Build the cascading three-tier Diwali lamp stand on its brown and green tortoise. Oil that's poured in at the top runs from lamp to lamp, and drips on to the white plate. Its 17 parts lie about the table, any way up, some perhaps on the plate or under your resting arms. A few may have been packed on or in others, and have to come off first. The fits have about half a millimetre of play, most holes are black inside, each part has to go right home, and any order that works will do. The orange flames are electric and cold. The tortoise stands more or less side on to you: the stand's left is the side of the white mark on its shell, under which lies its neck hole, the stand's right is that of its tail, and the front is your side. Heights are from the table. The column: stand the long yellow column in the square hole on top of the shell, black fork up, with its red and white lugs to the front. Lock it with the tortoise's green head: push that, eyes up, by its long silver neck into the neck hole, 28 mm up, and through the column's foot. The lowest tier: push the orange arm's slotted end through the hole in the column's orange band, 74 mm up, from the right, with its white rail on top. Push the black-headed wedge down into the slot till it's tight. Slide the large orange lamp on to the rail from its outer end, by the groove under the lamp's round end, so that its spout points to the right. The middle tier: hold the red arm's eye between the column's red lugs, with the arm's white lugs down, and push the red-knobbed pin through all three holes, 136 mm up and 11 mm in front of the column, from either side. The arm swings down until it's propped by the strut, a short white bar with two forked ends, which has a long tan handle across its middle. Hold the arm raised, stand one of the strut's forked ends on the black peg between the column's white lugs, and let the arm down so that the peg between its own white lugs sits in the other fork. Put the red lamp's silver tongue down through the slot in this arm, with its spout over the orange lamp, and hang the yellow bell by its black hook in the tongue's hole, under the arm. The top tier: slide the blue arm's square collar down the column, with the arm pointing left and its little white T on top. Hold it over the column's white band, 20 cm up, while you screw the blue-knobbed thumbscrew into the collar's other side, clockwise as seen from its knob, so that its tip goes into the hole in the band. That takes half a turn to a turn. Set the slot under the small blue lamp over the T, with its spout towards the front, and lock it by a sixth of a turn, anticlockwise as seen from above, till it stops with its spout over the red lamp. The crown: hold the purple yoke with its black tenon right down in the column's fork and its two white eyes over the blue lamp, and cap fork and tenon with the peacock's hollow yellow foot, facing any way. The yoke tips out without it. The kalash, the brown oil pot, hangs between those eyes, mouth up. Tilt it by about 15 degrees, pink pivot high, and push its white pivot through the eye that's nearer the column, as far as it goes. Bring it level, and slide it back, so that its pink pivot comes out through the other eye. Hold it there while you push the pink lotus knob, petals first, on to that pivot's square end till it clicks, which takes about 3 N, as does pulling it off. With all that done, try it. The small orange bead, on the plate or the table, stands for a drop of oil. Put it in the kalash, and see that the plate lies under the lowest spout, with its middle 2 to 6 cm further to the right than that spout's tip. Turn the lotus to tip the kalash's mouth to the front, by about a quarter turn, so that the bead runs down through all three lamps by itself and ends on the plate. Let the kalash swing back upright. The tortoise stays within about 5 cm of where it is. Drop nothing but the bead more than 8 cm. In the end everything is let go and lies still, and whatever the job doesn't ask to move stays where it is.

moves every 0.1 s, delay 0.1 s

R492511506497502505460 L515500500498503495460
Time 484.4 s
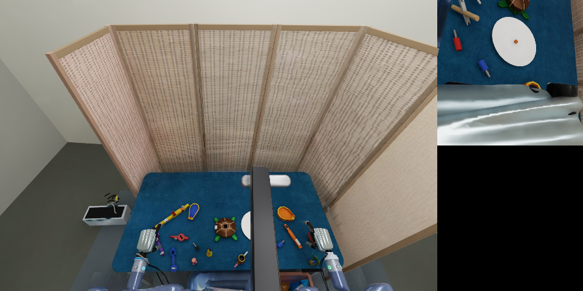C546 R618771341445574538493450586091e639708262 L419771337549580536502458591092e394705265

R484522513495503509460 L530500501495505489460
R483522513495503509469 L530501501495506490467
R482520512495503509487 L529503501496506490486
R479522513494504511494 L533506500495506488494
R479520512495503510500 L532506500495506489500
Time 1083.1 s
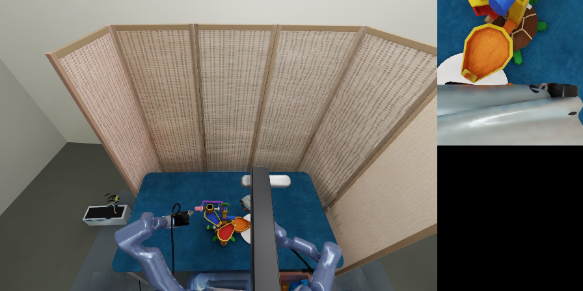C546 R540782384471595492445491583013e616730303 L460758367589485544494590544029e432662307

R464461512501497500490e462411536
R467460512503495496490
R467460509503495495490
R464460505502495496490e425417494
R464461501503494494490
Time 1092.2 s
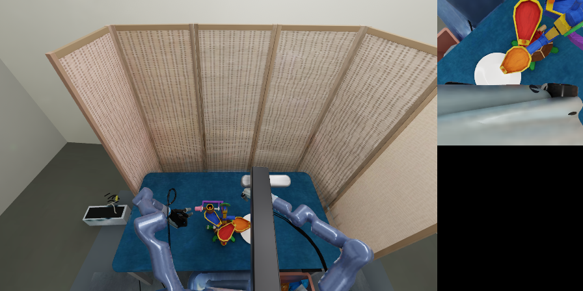C546 R541739373490598482422504563021e612671294 L457756368587494549509599496039e438678320

hold
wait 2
L506500503
L512500506
L510499505
L509499506
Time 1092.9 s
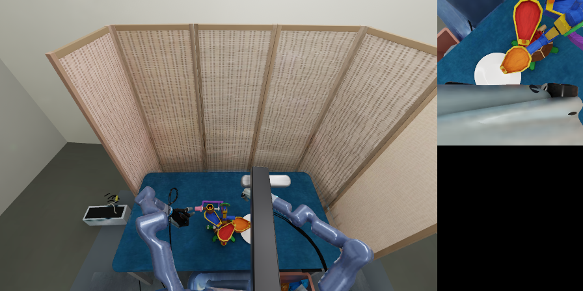C546 R541739373490598482422504563021e612671294 L459757369587495549509599495039e439678321

L509499506
L511499506
L509499505
L507499504
L506499504
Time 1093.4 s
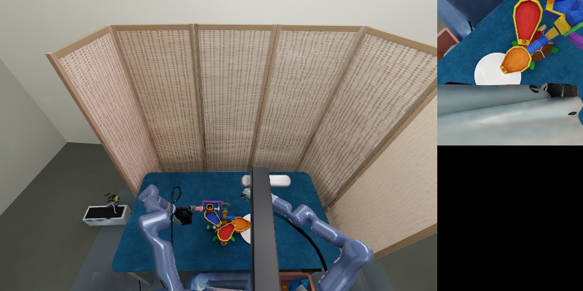C546 R541739373490598482422504563021e612671294 L463756371587495549509599494039e441679322

L506500503500500499486
L506501502500500499486
L505502501500500500486
L504502500501500500493
L503501500
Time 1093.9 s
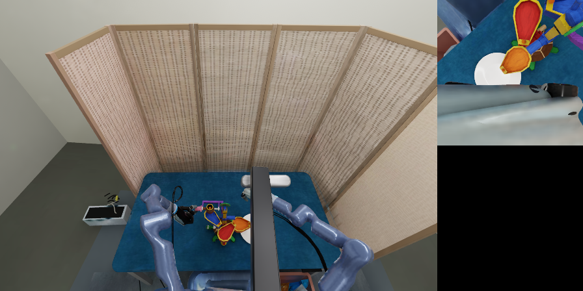C546 R541739373490598482422504563021e612671294 L465757372587494549509599495025e442679322

hold
L501498501500501500479
L501498501500501500479
L501499500500500500484
L501500500500500500484
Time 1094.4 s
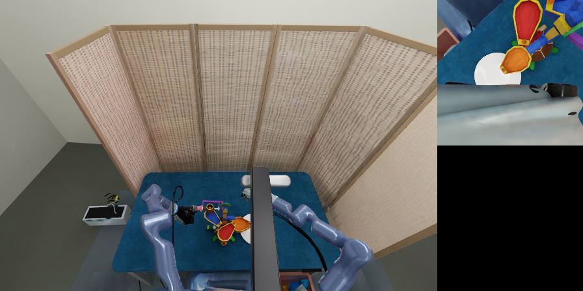C546 R541739373490598482422504563021e612671294 L466757372587494549509599495020e442679322

L501499501500500500484
hold
hold
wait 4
L500500500505500500490
L500500500510500499490
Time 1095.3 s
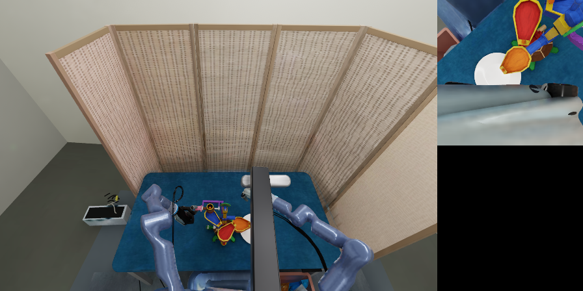C546 R541739373490598482422504563021e612671294 L466757372587495549509599495020e442679322

L499500501513499499490
L499500501513498499490
L499499501513498500490
L499499501513498500490
L499499501513499499490
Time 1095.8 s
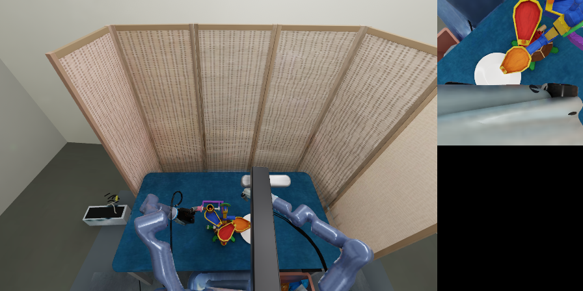C546 R541739373490598482422504563021e612671294 L466757372587482546510598518020e440672318

L498500500513498499490
L498500500511498499490
L498500500510498499490
L499500500510498499490
L498501500510498498490
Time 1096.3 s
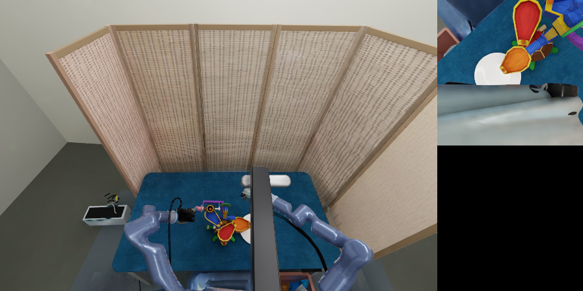C546 R541739373490598482422504563021e612671294 L466757372587472541511591540020e433670314

L498500500509498498490
L499500500508498499490
L499500500508499499490
L499500500508499499490
L499501500508498499490
